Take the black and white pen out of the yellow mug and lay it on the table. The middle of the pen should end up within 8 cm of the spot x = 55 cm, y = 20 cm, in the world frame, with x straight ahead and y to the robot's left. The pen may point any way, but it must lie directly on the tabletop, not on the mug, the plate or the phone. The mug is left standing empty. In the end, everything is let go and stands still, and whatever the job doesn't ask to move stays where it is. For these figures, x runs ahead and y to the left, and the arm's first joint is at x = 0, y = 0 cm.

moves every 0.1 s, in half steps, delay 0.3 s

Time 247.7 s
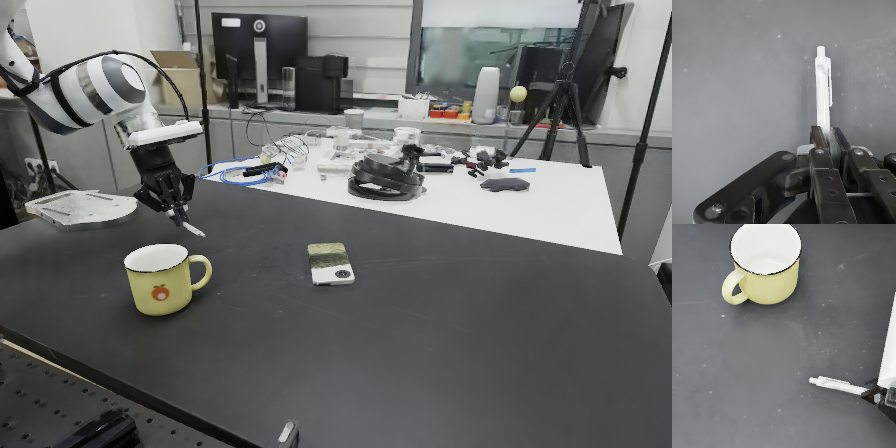C524 R423595450538588473437504423010e386463372

R486548485490504505490
R487544484490504505490
R486542483490504505490
R487540481490504505490
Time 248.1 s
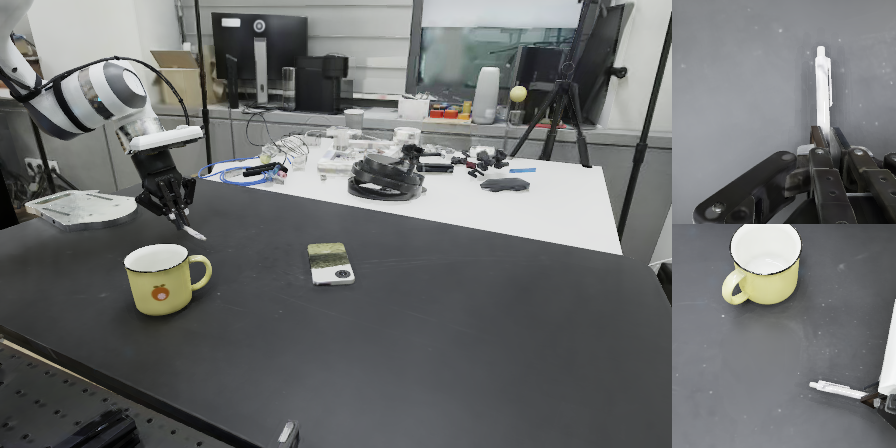C524 R423597451539588473437504423010e386465373

R489536485493504505490
R492526491495504503490
R495514496
R497502500
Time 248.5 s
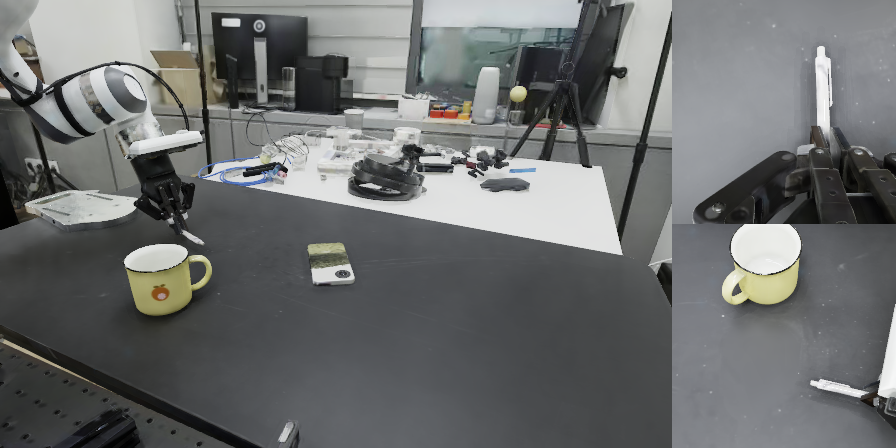C524 R422600449538588471436502423009e386467374

R496496502
R497496500
R498496499
R501498496
